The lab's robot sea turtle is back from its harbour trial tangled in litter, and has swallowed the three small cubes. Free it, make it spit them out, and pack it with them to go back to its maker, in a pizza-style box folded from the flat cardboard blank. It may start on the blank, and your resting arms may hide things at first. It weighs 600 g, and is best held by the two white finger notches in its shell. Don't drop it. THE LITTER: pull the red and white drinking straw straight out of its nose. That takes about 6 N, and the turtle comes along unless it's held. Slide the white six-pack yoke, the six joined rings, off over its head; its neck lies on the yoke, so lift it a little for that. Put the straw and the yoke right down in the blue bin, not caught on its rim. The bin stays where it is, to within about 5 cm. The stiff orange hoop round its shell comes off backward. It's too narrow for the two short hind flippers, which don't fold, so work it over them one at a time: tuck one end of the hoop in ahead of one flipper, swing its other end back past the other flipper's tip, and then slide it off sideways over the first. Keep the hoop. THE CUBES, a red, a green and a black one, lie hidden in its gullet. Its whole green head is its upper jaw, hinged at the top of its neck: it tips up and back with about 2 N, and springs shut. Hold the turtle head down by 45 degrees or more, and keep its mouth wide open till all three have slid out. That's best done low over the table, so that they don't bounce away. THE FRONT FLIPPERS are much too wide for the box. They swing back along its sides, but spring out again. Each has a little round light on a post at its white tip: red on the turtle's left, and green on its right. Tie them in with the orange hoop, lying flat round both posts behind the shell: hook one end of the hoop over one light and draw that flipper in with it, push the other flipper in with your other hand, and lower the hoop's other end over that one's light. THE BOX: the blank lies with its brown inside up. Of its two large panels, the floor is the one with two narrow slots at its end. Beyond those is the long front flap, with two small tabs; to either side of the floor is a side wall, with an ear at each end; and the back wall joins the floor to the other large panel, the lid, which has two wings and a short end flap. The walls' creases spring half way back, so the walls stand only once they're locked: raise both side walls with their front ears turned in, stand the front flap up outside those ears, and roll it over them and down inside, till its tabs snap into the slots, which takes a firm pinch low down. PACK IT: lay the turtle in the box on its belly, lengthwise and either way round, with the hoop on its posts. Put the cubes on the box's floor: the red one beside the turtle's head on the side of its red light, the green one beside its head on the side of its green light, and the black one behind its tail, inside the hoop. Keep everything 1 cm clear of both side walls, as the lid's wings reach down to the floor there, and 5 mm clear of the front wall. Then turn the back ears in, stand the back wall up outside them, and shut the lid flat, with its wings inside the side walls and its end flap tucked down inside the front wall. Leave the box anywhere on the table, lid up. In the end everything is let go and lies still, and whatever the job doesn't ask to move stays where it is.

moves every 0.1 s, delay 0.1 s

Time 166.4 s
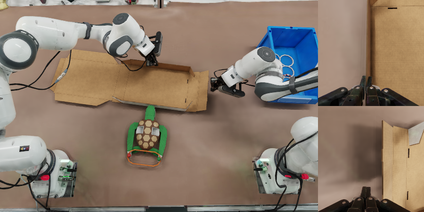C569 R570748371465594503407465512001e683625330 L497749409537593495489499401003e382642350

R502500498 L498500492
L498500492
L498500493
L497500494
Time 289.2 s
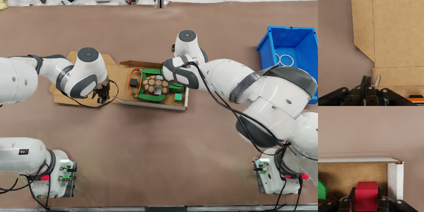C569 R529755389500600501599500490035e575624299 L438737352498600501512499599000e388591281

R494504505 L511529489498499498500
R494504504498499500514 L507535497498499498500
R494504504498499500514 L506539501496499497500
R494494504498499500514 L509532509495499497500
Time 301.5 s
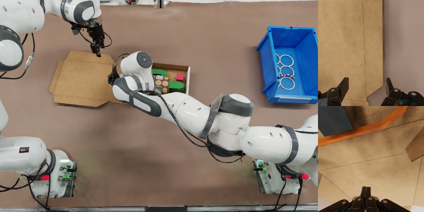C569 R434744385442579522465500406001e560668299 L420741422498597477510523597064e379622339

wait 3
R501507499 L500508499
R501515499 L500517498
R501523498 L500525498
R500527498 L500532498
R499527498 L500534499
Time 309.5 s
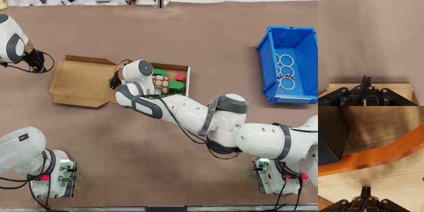C569 R433756386441577523464500407001e562677303 L347743394500600499509501600000e363598307

R506512497498500497500 L498504499
R506512497498500497500 L498504499
R506512497498500497500 L498503500
R506512497498500497500 L498503500
R506512497498500497500 L498503500
R506512497498500497500 L498502500
R506512497498500497500 L498502500
R506512497498500497500 L498502500
R506512497498500497500 L498502500
R506512497498500497500 L498502501
R506513497498500497500 L498502501
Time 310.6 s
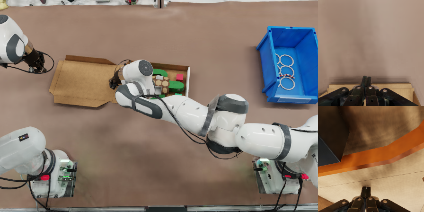C569 R433756386441577523464500407001e562677303 L346743394500600500510500599000e363598307

R506512497498500497500 L499502501
R506512497498500497500 L500502501
R506512497498500497500 L500502501
R506512497498500497500 L500502501
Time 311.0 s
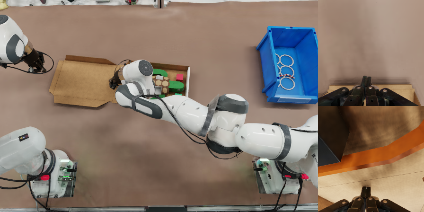C569 R433756386441577523464500407001e562677303 L346743394500600500511500599000e363598308

R506512497498500497500
R506512497498500497500
R506512497498500497500
R506513497498500497500
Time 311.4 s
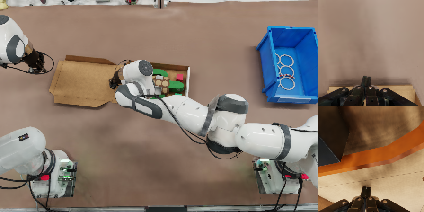C569 R433756386441577523464500407001e562677303 L346744394499600500511501599000e362598308

R506512497498500497500
R506512497498500497500
R506512497498500497500
R506513497498500497500 L499508502
R506512497498500497500 L498518502
R506512497498500497500 L498524502
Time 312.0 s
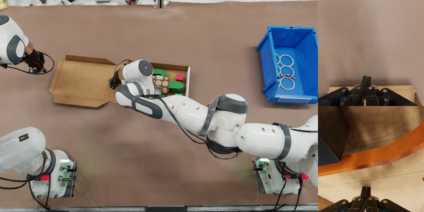C569 R433756386441577523464500407001e562677303 L346744394499600500512500599000e362599309

R506512497498500497500 L499528502500499499500
R506512497498500497500 L500527502
R506512497498500497500 L500523503
R506512497498500497500 L500520504
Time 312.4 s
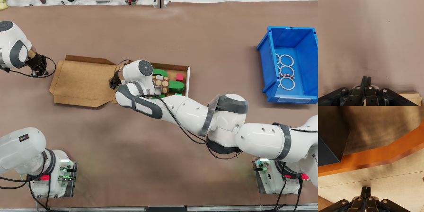C569 R433756386441577523464500407001e562677303 L345752394500600500512500599000e360601313

R506512497498500497500 L500519504
R506512497498500497500 L500513503
R506512497498500497500 L500507503
R506512497498500497500 L500502503
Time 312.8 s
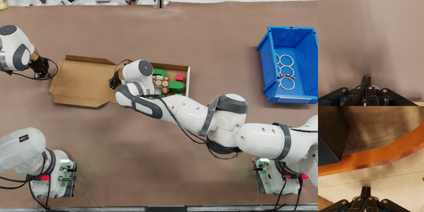C569 R433756386441577523464500407001e562677303 L346757394500600500512500599000e358604316

R506512497498500497500 L499499503
R506512497498500497500 L503499501
R506512497498500497500 L506499500
R506512497498500497500 L509499499
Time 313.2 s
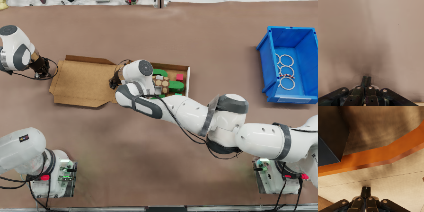C569 R433756386441577523464500407001e562677303 L346757394500600500512500599000e358605317

R506512497498500497500 L511499498
R506512497498500497500 L512499497
R506512497498500497500 L512498496
R506512497498500497500 L512497495
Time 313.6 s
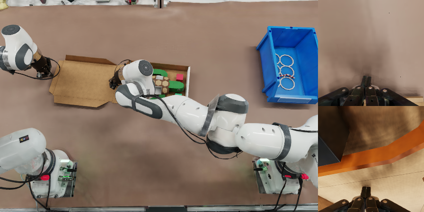C569 R433756386441577523464500407001e562677303 L349757395500600500512500599000e359605318

R506512497498500497500 L511495494
R506512497498500497500 L513494494
R506512497498500497500 L514492493
R506512497498500497500 L518492492
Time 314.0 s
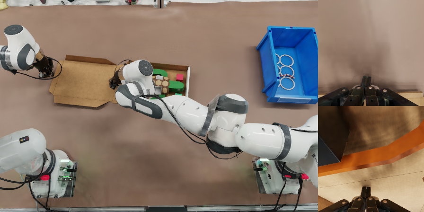C569 R433756386441577523464500407001e562677303 L351758395500600500511500599000e360604318

R506512497498500497500 L523492492
R506512497498500497500 L523492492
R506512497498500497500 L521493492
R506513497498500497500 L515483491
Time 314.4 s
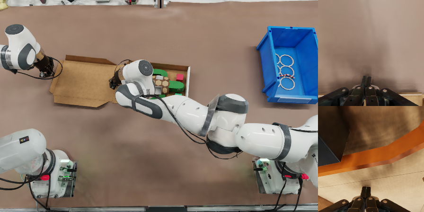C569 R433756386441577523464500407001e562677303 L352757396499600500511500599000e360604317

R506512497498500497500 L508472491
R506512497498500497500 L502459491
R506512497498500497500 L498448491
R506513497498500497500 L508444482500499498500
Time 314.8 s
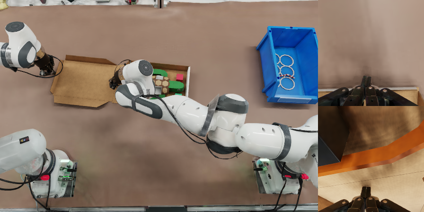C569 R433756386441577523464500407001e562677303 L353752396498600501511500599000e362602314

R506512497498500497500 L520445473501500497500
R506512497498500497500 L533461463501500496500
R506512497498500497500 L540475456501501495500
R506512497498500497500 L541487454501501495500
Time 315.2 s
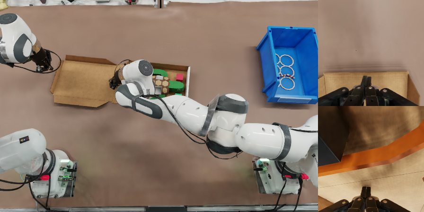C569 R433756386441577523464500407001e562677303 L360739392501600503510497600000e369595303

R506512497498500497500 L541493455502501496514
R506512497498500497500 L541494459503501496510
R506513497498500497500 L541494460503501496509
R506513497498500497500 L540493461503501496508
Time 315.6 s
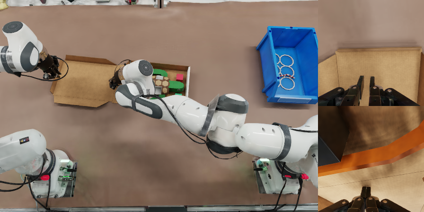C569 R433756386441577523464500407001e562677303 L371739383504600503510496599010e374593295

R506512497498500497500 L539492461503501497510
R506512497498500497500 L537492462504501497510
R506513497498500497500 L537492462504501497511
R506513497498500497500 L536492462504501497510
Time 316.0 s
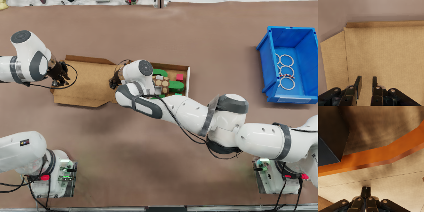C569 R433756386441577523464500407001e562677303 L384739375508600505510494599020e379591288

R506512497498500497500 L535492462504501497510
R506512497498500497500 L534493463504501497518
R506513497498500497500 L533493464505501497518
R506512497498500497500 L529493467505501498517
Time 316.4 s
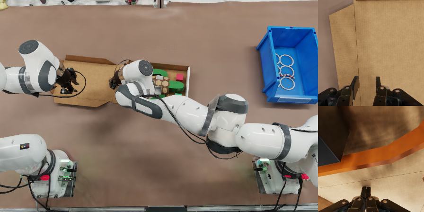C569 R433756386441577523464500407001e562677303 L399738365512599508509491599042e383590279

R506512497498500497500 L521494473504501499505
R506512497498500497500 L515496477503501499517
R506513497498500497500 L511498482503499499517
R506513497498500497500 L510500484503499499516
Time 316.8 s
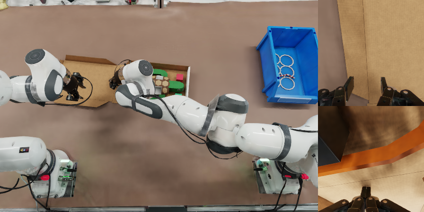C569 R433756386441577523464500407001e562677303 L406738359513599509512489599054e384590273

R506513497498500497500 L509501485503498499500
R506512497498500497500 L507501486502498499500
R506512497498500497500 L505501488
R506513497498500497500 L505500489
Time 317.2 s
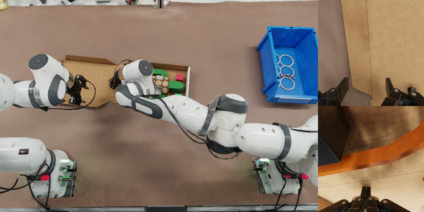C569 R433756386441577523464500407001e562677303 L409739356514598511512488598065e384590272

R506513497498500497500 L505500490502498499500
R506512497498500497500 L505501489502498499500
R506512497498500497500 L503501490502498499500
R506513497498500497500 L500500492
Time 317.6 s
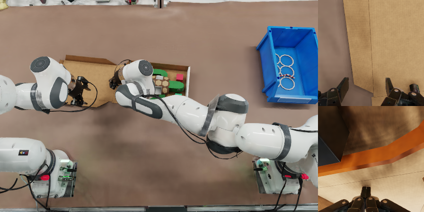C569 R433756386441577523464500407001e562677303 L412740355515598511512487598065e384590272

R506513497498500497500 L499499494
R506512497498500497500 L498499495
R506512497499500497500 L498499495
R506513497499500497500 L498499495
R506513497498500497500 L498499495
R506512497499500497500 L498499495
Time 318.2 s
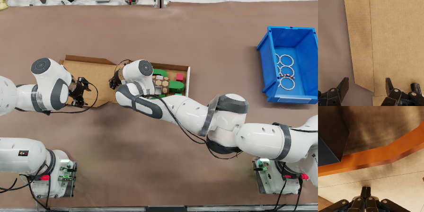C569 R433756386441577523464500407001e562677303 L412740354515598512512486598065e384590272

R506512497499500497500 L497499495
R506513497499500497500 L497498497
R506513497499500497500 L497497499
R506513497499500497500 L498496500
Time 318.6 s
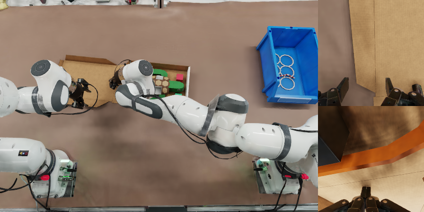C569 R433756386441577523464500407001e562677303 L412741353515598512510486599065e385590271

R506512497499500497500 L498496500
R506512497499500497500 L498496500
R506513497499500497500 L498496500
R506513497498500497500 L498496500
R506513497498500497500 L498497500
R506512497499500497500 L498498499
R506512497499500497500
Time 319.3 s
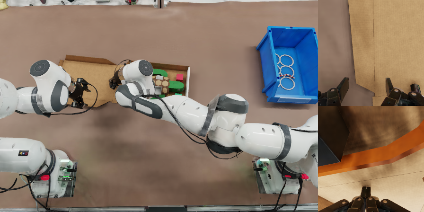C569 R433756386441577523464500407001e562677303 L412740353515598513510485598065e385590270

R506513497499500497500
R506512497499500497500
R506513497499500497500
R506513497499500497500
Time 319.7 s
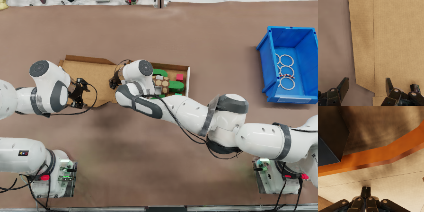C569 R433756386441577523464500407001e562677303 L411740353515598514510485598065e385590269

R506512497499500497500 L501511499
R506512497499500497500 L501521499
R506513497499500497500 L502530500
R506513497499500497500 L503539501
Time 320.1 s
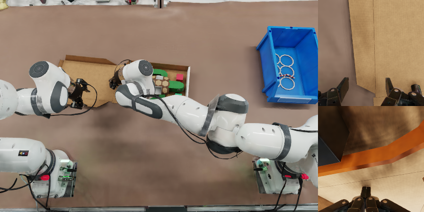C569 R433756386441577523464500407001e562677303 L411741353515598514511484598065e385590271

R506513497499500497500 L505540501
R506512497499500497500 L506539501497499499500
R506512497499500497500 L507533502497499499500
R506513497499500497500 L508528505
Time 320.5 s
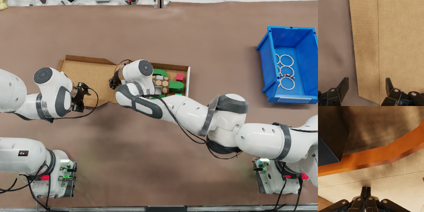C569 R433756386441577523464500407001e562677303 L410750351514598514511485598065e385591285

R506513497499500497500 L508525506
R506512497499500497500 L506523506
R506513497499500497500 L505519506
R506513497499500497500 L504515506
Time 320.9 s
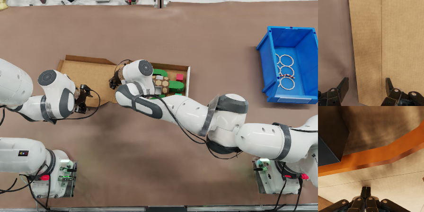C569 R433756386441577523464500407001e562677303 L411754352514598513511485598065e386592292

R506512497499500497500 L504512506
R506512497499500497500 L503509506
R506513497499500497500 L503508510
R506513497499500497500 L503508514
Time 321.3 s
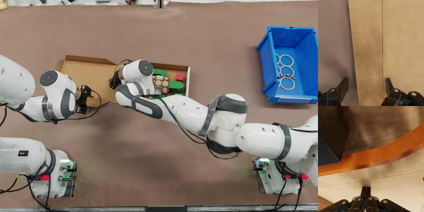C569 R433756386441577523464500407001e562677303 L411755352514598513511485598065e385593295

R506512497499500497500 L504505516
R506513497499500497500 L505503515
R506513497499500497500 L506501511
R506513497498500497500 L506498509
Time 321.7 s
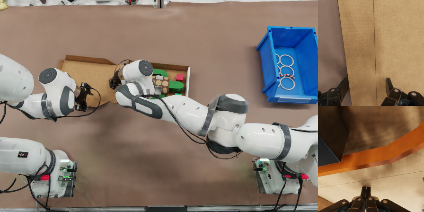C569 R433756386440577523464500407001e562677303 L411754355514598514511485598065e385593295

R506512497498499497500 L506494512
R506513497498499497500 L506490514
R506513497499499497500 L507487517
R506513497499499496500 L507485519
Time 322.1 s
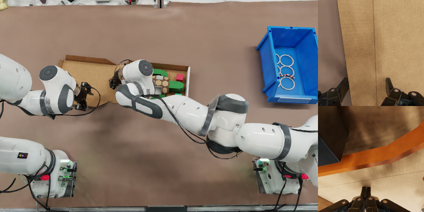C569 R433756386440577523464500407001e562678303 L411754355514598511512487598065e384593294

R506512496499499496500 L507485521
R506513496499499496500 L507485523
R506513496499499496500 L506488523499498496495
R506513496499499496500 L505490522497498493495
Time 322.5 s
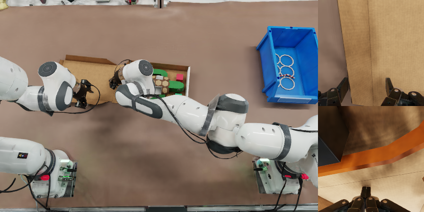C569 R433756386440577523464500407001e562678303 L412751357515598511512487599065e384592291

R506513496499499496500 L504494521492499487488
R506513496499499496500 L504498519489500483493
R506513496499499496500 L503501518487500481486
R506513496499499496500 L501504519486500480493
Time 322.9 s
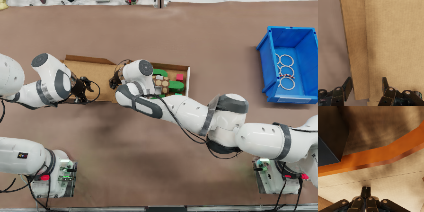C569 R433756386440577523464500407001e562678303 L413747359530595501511496599053e382592292

R506513496499499496500 L499508518485499480486
R506512496499499496500 L498512519485498481494
R506513496499499496500 L497515518485497482487
R506513496499499496500 L496517518486496483494
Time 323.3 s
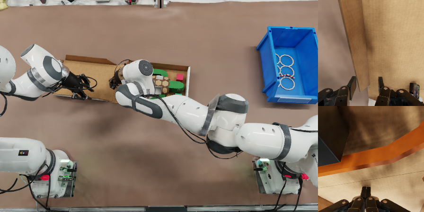C569 R433756386440577523464500407001e562678303 L414745360547588490511506599039e379593296

R506512496499499496500 L496518517486495484488
R506513496499499496500 L495520516486495485494
R506513496499499496500 L495521514485496485488
R506513496499499496500 L500500500500500500494
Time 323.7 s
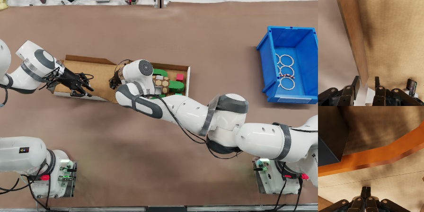C569 R433756386440577523464500407001e562678303 L415744362559579482511513598027e376595304

R506513496499499496500 L500500500500500500494
R506512496499499496500 L498502499
R506513496499499496500 L497503497
R506513496499499496500 L494506497
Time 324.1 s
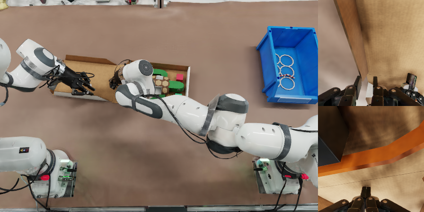C569 R433756386440577523464500407001e562678303 L417742363561577481514513598021e376595303

R506513496499499496500 L490512498500498505500
R506512496499499496500 L487518499501497508500
R506513496499499496500 L485522501502497510500
R506513496499499496500 L485524500502497511500
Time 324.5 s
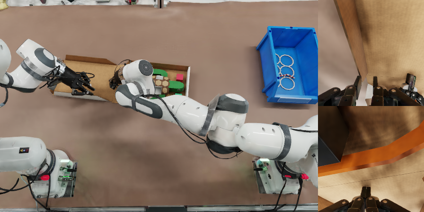C569 R433756386440577523464500407001e562678303 L416743363559579483513511598021e376595303

R506513496499499496500 L484526500502497512500
R506513496499499496500 L482531501502496514500
R506513496499499496500 L482531500497495508512
R506512496499499496500 L481532498492495501512
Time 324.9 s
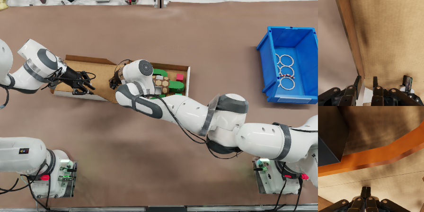C569 R433756386440577523464500407001e562678303 L416743365556582487512508599021e377595302

R506513496499499496500 L481532496487494495506
R506513496499499496500 L481532499484494490495
R506513496499499496500 L482532503483494488488
R506513496499499496500 L483532507484495486493
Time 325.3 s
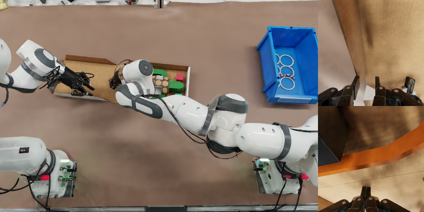C569 R433756386440577523464500407001e562678303 L416743363562577482510516598028e376596305

R506513496499499496500 L483532505488496491491
R506513496499499496500 L484532503493497496500
R506513496499499496500 L484531499496498501495
R506513496499499496500 L484531495498498503500
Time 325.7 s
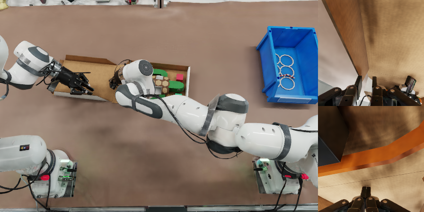C569 R433756386440577523464500407001e562678303 L415743363572566476510524597018e372600312

R506513496499499496500 L483531492498499504500
R506512496499499496500 L483530489498499504500
R506513496499499496500 L483530489497499504500
R506513496499499496500 L483530489497499504500
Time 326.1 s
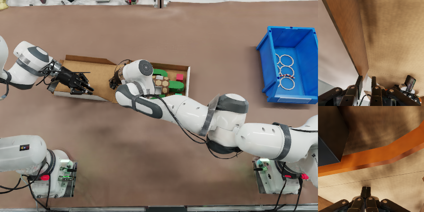C569 R433756386440577523464500407001e562678303 L415743364572565476510524597016e372600313

R506513496499499496500 L483530489497499505500
R506512496499499496500 L483530489497499505500
R506513496499499496500 L483530489497499505500
R506513496499499496500 L483530489497499505500
R506513496499499496500 L483530489497499505500
R506512496499499496500 L483530489497499505500
R506512496499499496500 L483530489497499505500
R506513496499499496500 L483530489497499505500
R506513496499499496500 L483530489497499505500
R506513496499499496500 L483530489497499505500
R506513496499499496500 L483530489497499505500
R506512496499499496500 L500500500500500500500
R506513496499499496500
R506513496499499496500
R506513496499499496500 L497503500
R506513496499499496500 L494505499
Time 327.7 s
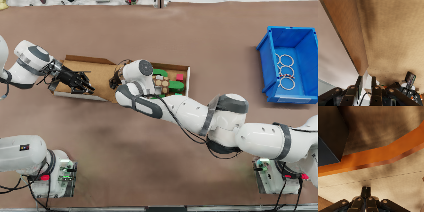C569 R433756386440577523464500407001e562678303 L416742364572565477512522597016e372599312

R506512496499499496500 L492511499498498501500
R506513496499499496500 L490515499497498502500
R506513496499499496500 L489519500496498502500
R506513496499499496500 L487523501496498503500
R506513496499499496500 L485527502496498503500
R506513496499499496500 L484530503495498503500
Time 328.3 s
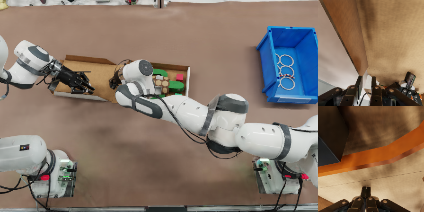C569 R433756386440577523464500407001e562678303 L416742364572565477511522597016e372599312

R506513496499499496500 L484532504495498503500
R506513496499499496500 L484532505495498503500
R506513496499499496500 L486528505496499503500
R506513496499499496500 L487524501496500503500
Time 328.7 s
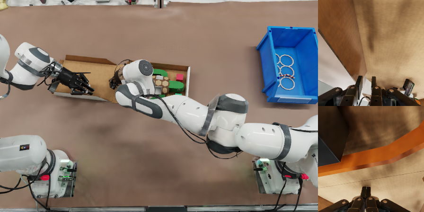C569 R433756386440577523464500407001e562678303 L414746364572565477509524597016e371601315

R506513496499499496500 L488519497497500503500
R506513496499499496500 L487516494497500503500
R506513496499499496500 L487515491498500503500
R506513496499499496500 L486514489498500503500
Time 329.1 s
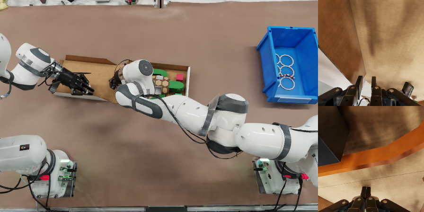C569 R433756386440577523464500407001e562678303 L414747364572565476509525596016e371602317

R506513496499499496500 L486514487498500503500
R506513496499499496500 L487513489498500503500
R506513496499499496500 L487512491498500503500
R506512496499499496500 L487511493499500503500
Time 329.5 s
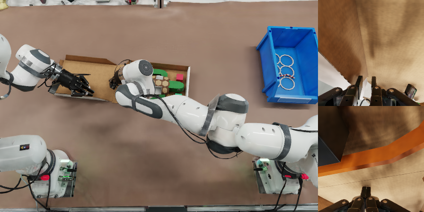C569 R433756386440577523464500407001e562678303 L414748363572564476509526596016e370602317

R506513496499499496500 L488511494499500503500
R506513496499499496500 L488511494499500503500
R506513496499499496500 L488511494499500503500
R506513496499499496500 L488511494499500503500
R506513496499499496500 L488511494499500503500
R506513496499499496500 L489509494499500503500
